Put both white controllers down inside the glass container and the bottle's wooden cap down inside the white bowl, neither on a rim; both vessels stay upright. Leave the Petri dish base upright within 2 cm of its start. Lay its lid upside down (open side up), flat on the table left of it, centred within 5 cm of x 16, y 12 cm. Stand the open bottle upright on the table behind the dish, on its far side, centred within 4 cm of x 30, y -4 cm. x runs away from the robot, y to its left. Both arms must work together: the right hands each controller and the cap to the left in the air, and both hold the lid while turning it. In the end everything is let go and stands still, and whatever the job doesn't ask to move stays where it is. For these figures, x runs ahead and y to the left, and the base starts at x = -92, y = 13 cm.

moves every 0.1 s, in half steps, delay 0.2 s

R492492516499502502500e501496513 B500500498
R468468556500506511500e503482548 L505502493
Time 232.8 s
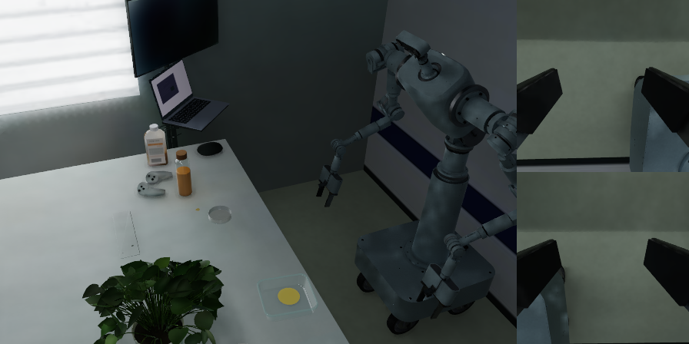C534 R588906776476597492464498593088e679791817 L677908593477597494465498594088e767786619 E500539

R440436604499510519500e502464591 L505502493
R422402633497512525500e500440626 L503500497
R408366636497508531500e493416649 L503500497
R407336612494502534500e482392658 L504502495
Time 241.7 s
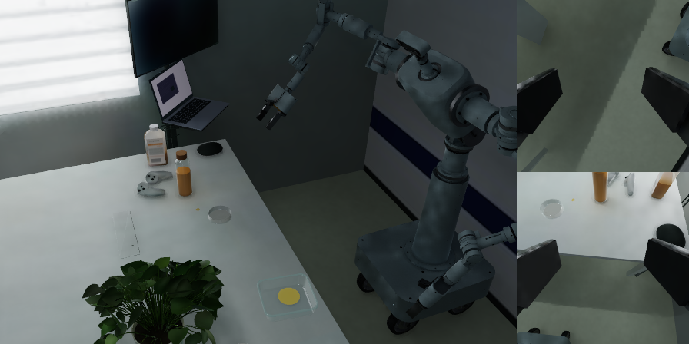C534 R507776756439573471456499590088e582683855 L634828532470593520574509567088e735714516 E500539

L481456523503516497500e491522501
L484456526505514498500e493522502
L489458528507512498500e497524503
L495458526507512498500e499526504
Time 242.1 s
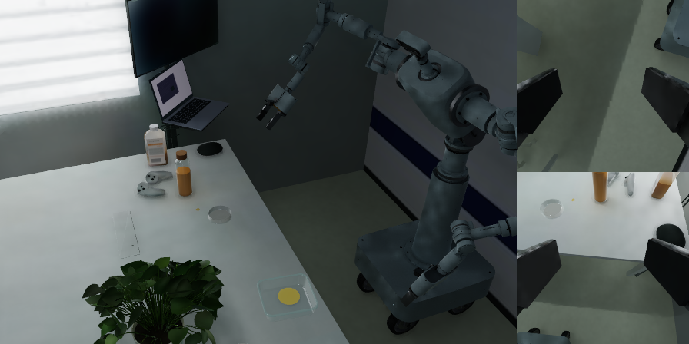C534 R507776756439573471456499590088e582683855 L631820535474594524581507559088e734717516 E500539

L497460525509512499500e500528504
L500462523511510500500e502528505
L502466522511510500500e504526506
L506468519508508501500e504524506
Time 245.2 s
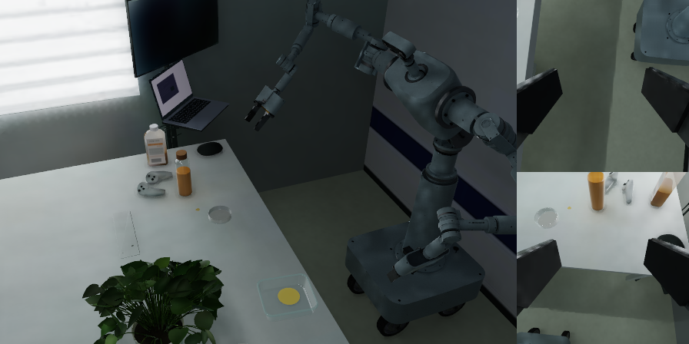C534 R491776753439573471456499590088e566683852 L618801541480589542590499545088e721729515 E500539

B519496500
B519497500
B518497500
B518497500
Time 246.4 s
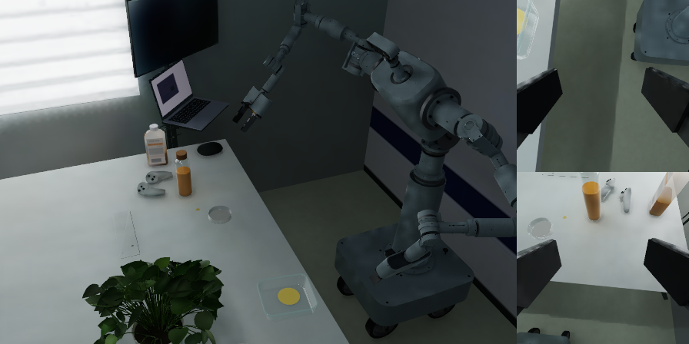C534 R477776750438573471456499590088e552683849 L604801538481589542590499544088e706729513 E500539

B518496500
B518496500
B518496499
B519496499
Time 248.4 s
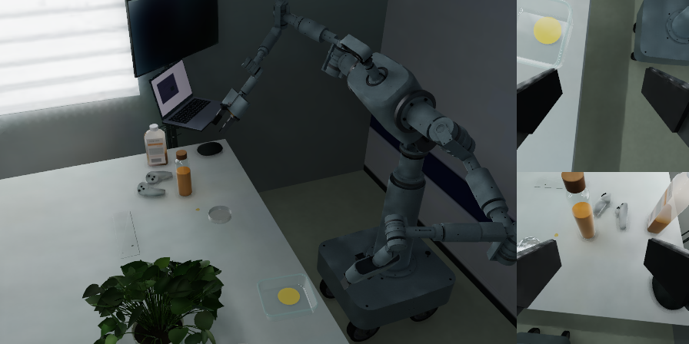C534 R453776745438573471456499590088e528683844 L579801533481589542590499544088e682729507 E500539

B519496500
B519497500
B519497500
B519497499
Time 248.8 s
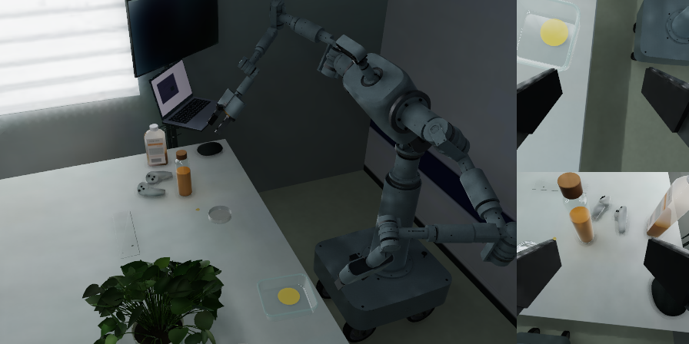C534 R448776745438573471457499590088e523683843 L574801532481589542590499544088e677729506 E500539

B519496500
B518496500
B518496500
B518496499
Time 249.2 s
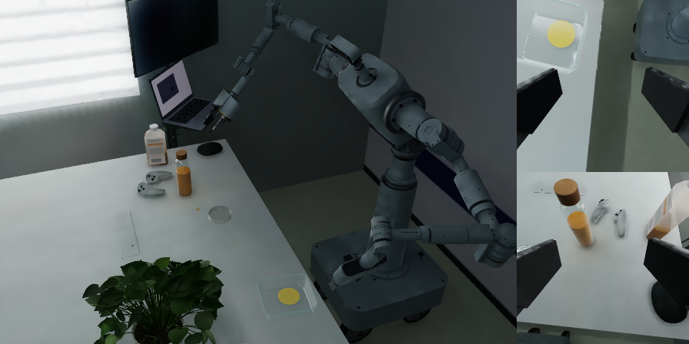C534 R443776744438573471457499590088e518683842 L569801531481589542590499544088e672729505 E500539

B519496499
B519496500
B519496500
B519497500
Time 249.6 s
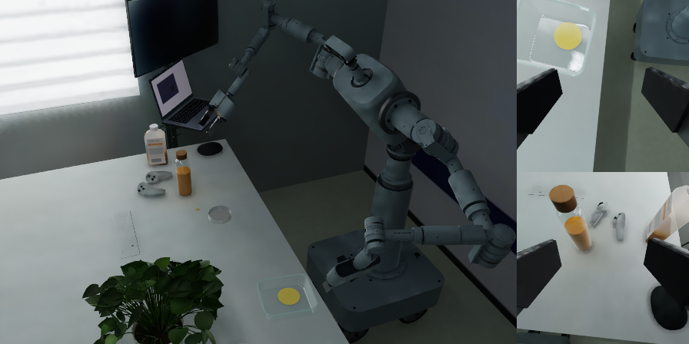C534 R438776743438573471457499590088e513683841 L564801530481589542590499544088e666729504 E500539

B518497500
B518497500
B518496499
B519496499
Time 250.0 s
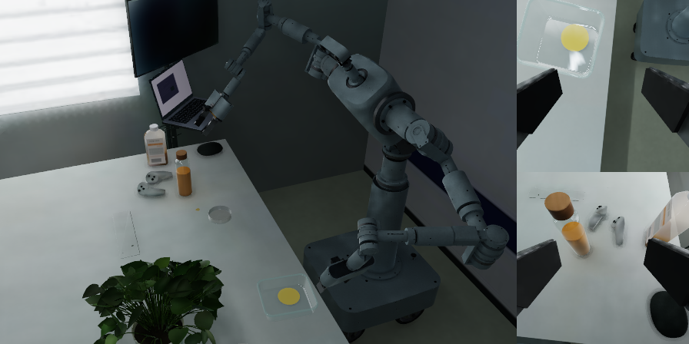C534 R433776742438573471457499590088e509683840 L559801529481589542590499544088e662729504 E500539

B519496500
B519496500
B519497499
B519497500
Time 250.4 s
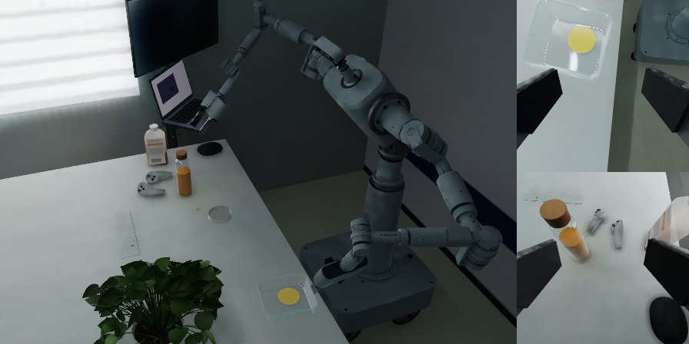C534 R428776741438573471457499590088e504683840 L554801529481589542590499544088e657729503 E500539

B519497500
B519496500
B518496500
B518496500
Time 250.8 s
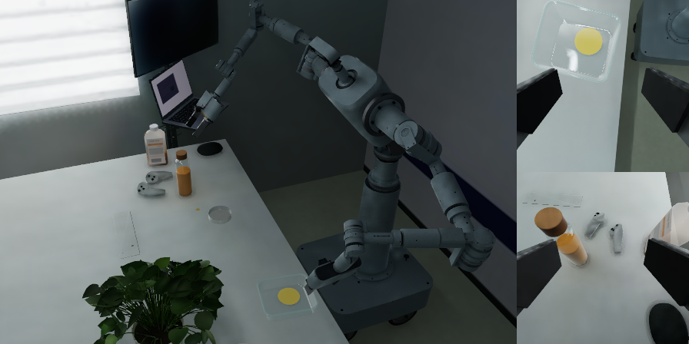C534 R424776740438573471457499590088e499683838 L549801528481589542590499544088e652729501 E500539

B518496500
B519496499
B519496499
B519497500
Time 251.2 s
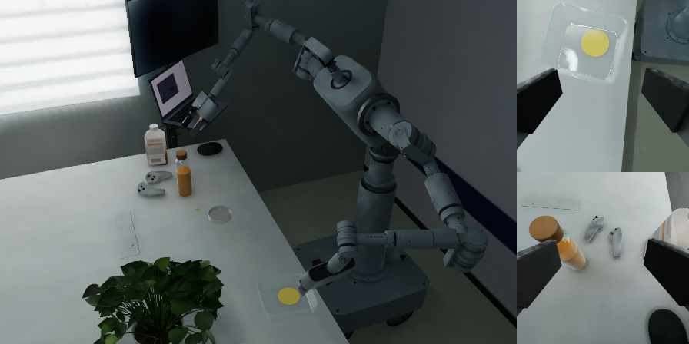C534 R418776739438573471457499590088e494683837 L544801527481589542590499544088e646729500 E500539

B519497500
B519497500
B518496500
B518496500
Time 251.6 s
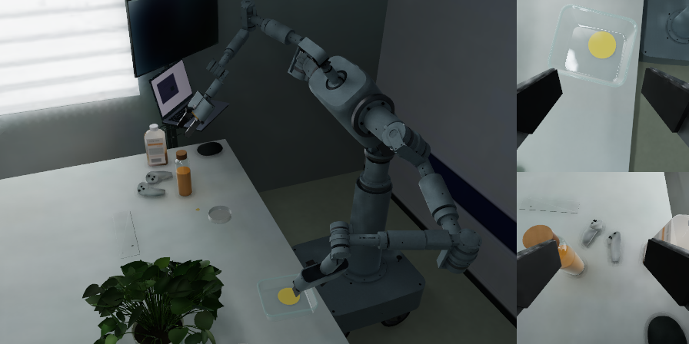C534 R414776738438573471457499590088e489683837 L540801526481589542590499544088e642729500 E500539

B518496500
B519496500
B519496499
B519496499
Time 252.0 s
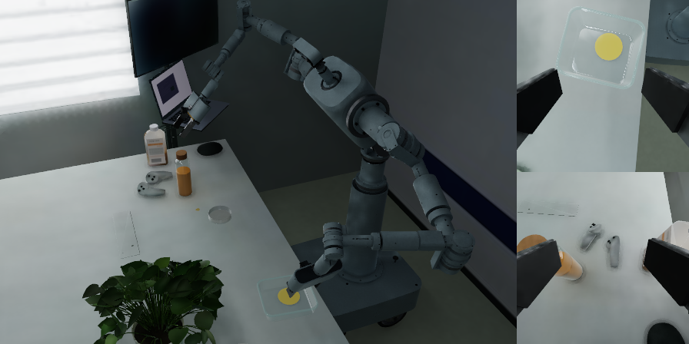C534 R408776737438573471457499590088e484683836 L534801525481589542590499544088e636729499 E500539

B519497500
B519497500
B519497500
B518496499
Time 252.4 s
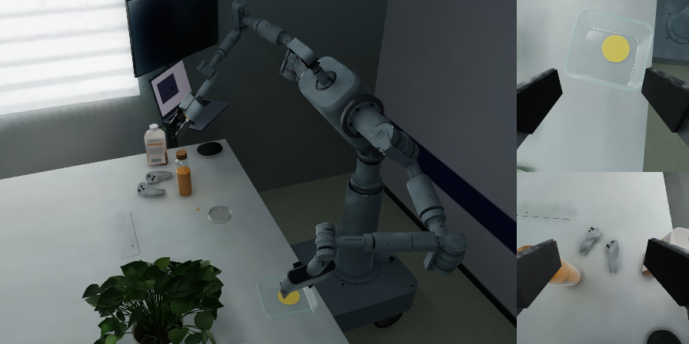C534 R404776736438573471457499590088e480683835 L530801524481589542590499544088e632729498 E500539

B518496500
B518496500
B519496499
B519497500
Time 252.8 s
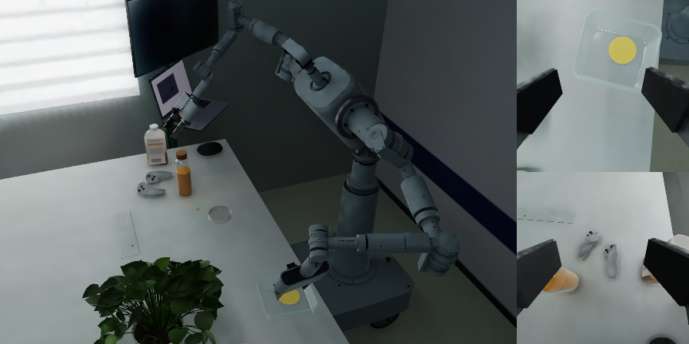C534 R399776735438573471457499590088e475683834 L525801523481589542590499544088e627729497 E500539

B519497500
B519497499
B519496499
B518496500
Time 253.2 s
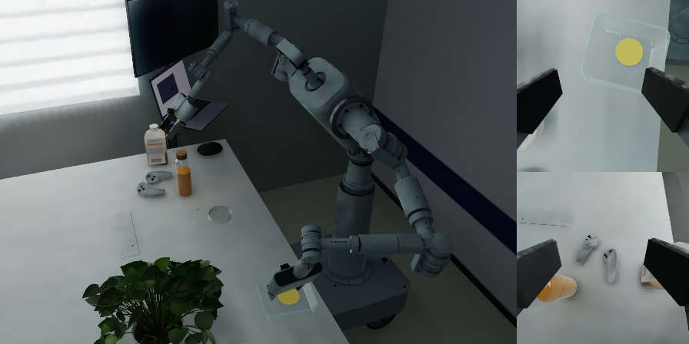C534 R394776734438573471457499590088e470683833 L520801522481589542590499544088e622729496 E500539

B518496500
B518496500
B519496500
B519496499
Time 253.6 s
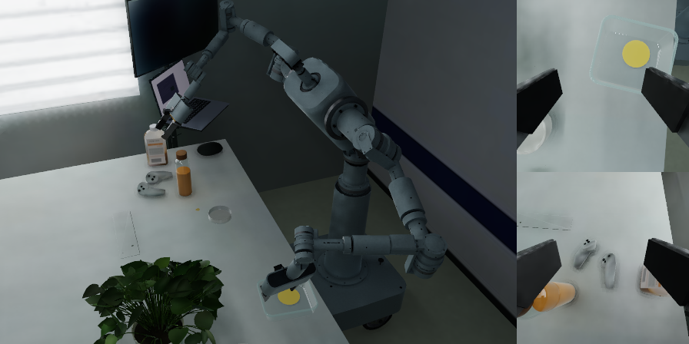C534 R389776734438573471457499590088e465683832 L515801521481589542590499544088e617729495 E500539

B519497499
B519497500
B519497500
B514497500
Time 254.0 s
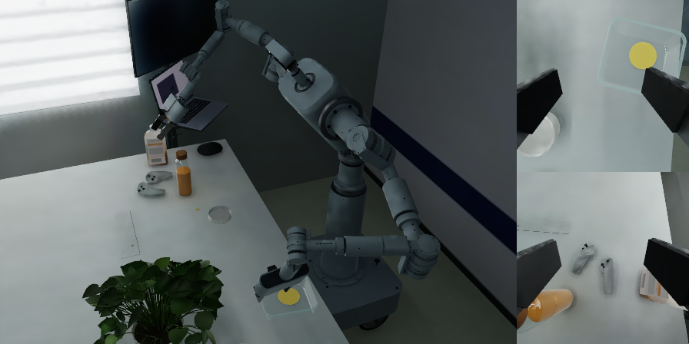C534 R384776733438573471457499590088e460683831 L510801520481589542590499544088e612729494 E500539

B509498500
hold
hold
hold
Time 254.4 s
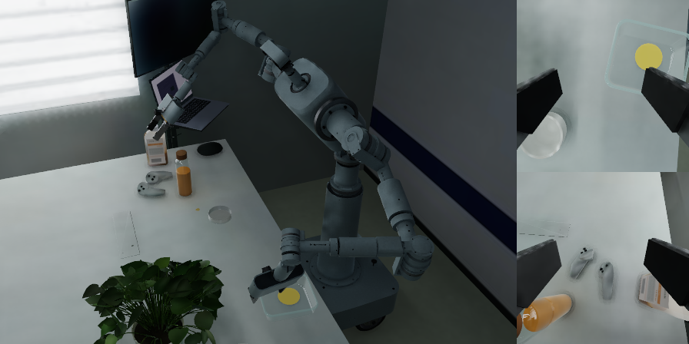C534 R381776732438573471457499590088e457683830 L507801519481589542590499544088e609729493 E500539

hold
E500606
E500606
E500559
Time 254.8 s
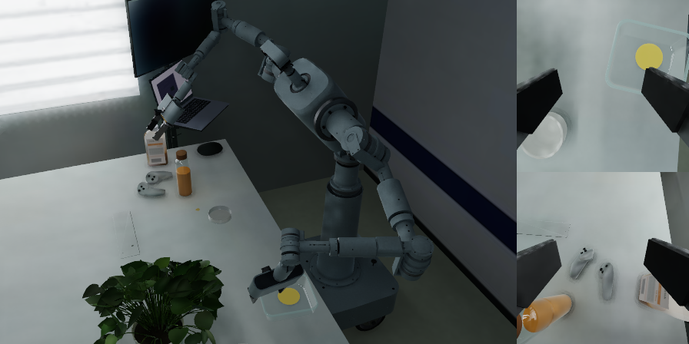C534 R381776732438573471457499590088e457683830 L506801519481589542590499544088e609729493 E500544

E500513
hold
hold
R502528505501502496500e490506492
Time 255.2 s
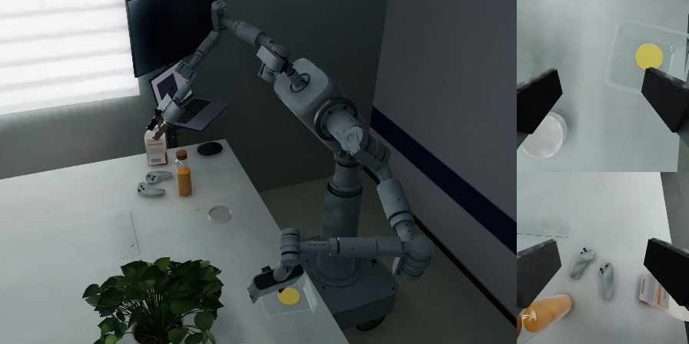C534 R381776732438573471457499590088e455685829 L506801519481589542590499544088e609729493 E500560

R515600516507508488500e468524476
R538674531509512480500e451548461
R562708540511510476500e448566456
R575694540511508476500e455570460
R558630528508504484500e474552473
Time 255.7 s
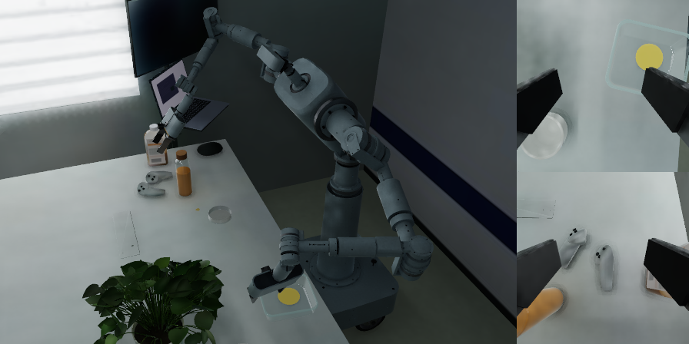C534 R390812739448583481465500594088e449692824 L506801520481589542590499544088e608729493 E500560

R526552510505500493500e489522490
R506510502
hold
hold
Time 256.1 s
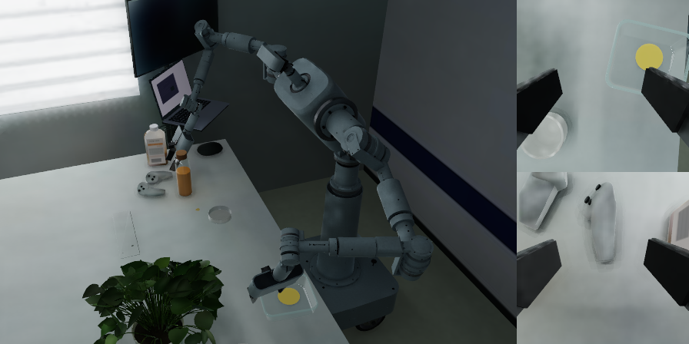C534 R395824741452586484466499594088e445699820 L506801519481589542590499544088e608729493 E500560

hold
R494510498500500500475
R488520498500500500475
R486524497500500500492
R486524497
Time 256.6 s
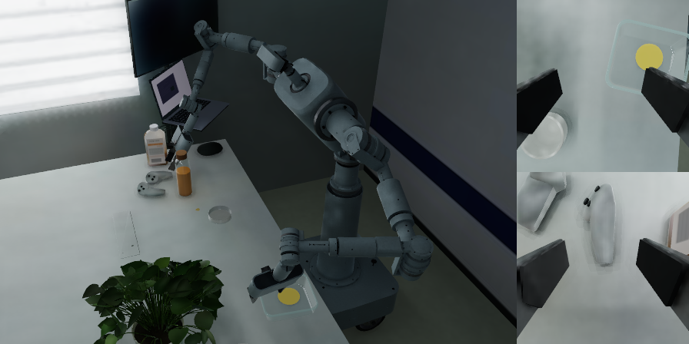C534 R394826741452586484466499594065e444700819 L506801519481589542590499544088e608729493 E500560

R488524498
R490520498
R490520498
R489522496
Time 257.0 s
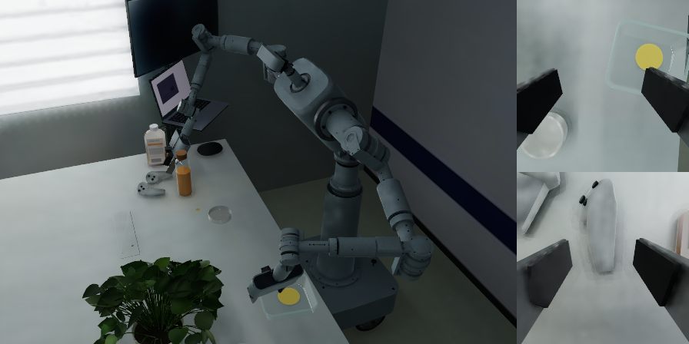C534 R391830741452586484466499594064e442703816 L506801519481589542590499544088e608729493 E500560

R489524496
R489524496
R489524496
R491522497
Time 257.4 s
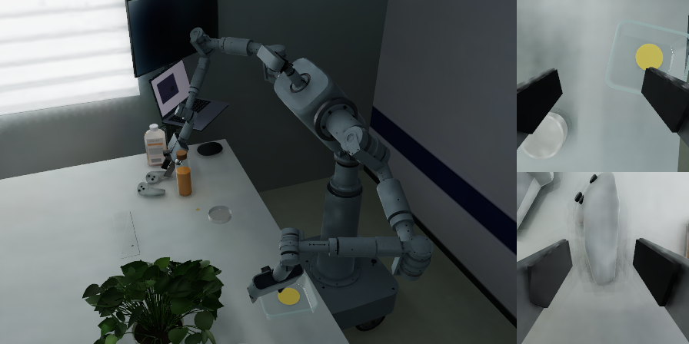C534 R388835740452586484466499594064e440706814 L506801519481589542590499544088e608729493 E500560

R492518497
R492514497
R496508499500498500460
R500502500500498500460
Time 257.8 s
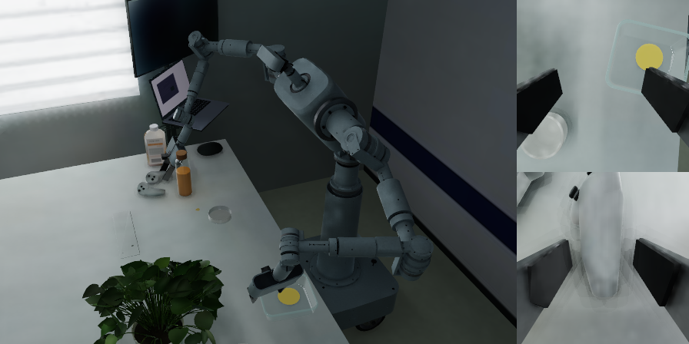C534 R386839739452586484466499594064e439708812 L506801519481589542590499544088e608729493 E500560

R502500501500500500460
R500500500500500500464
R500502500500500500464
R500500500500500500464
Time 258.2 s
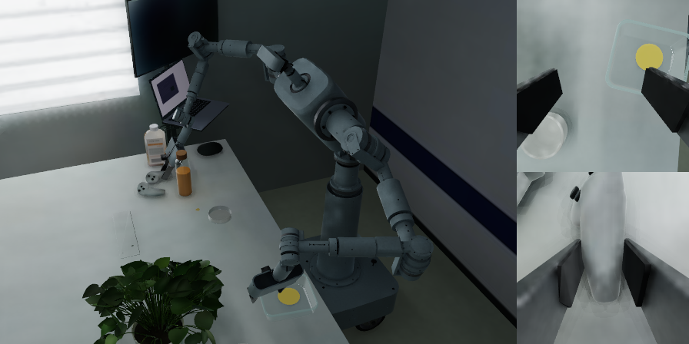C534 R386839739452586483465499594037e439708811 L506801519481589542590499544088e608729493 E500560

R500488500
R500476500
R500474500
R500474500
R497472501
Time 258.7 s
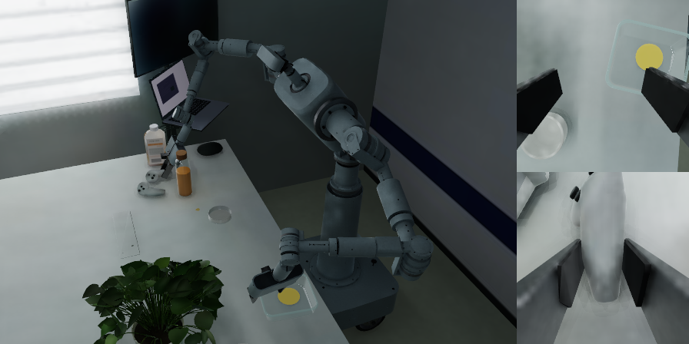C534 R386835739452586483465499594037e439706812 L506801519481589542590499544088e608729493 E500560

R498474499
R500486500
hold
hold
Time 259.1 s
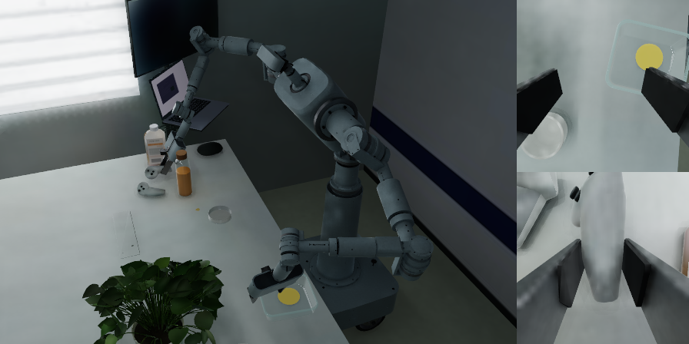C534 R386831739452586483465499594037e440703813 L506801519481589542590499544088e608729493 E500560

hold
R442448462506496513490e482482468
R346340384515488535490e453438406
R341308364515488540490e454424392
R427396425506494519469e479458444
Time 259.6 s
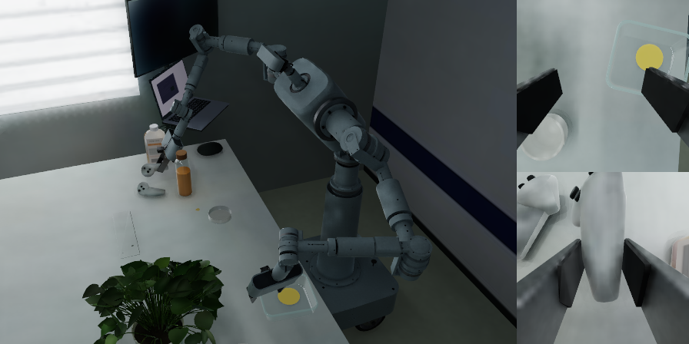C534 R372816732443581488464488593032e438699808 L504801521482589542590499543088e608729493 E500560

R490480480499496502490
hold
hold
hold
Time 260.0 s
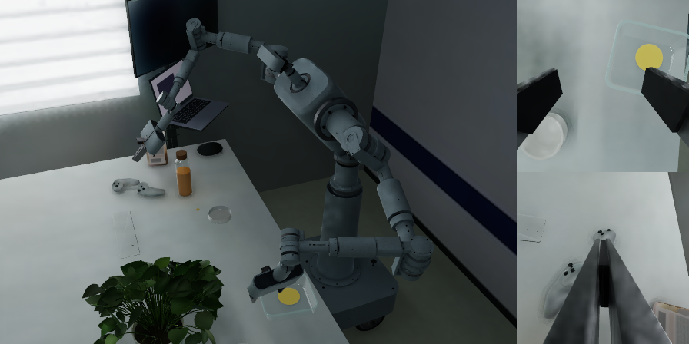C534 R361802718436576486461483590000e433692797 L506801520481589542590499544088e608729493 E500560

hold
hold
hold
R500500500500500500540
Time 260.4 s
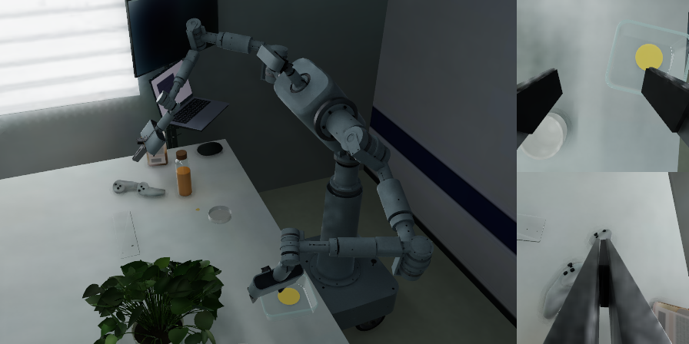C534 R361802719436576486461483590000e433692797 L506801520481589542590499544088e608729493 E500560

R500500500502500501540
R500500500500500500540
R500500500500500500540
R500500500502500501536
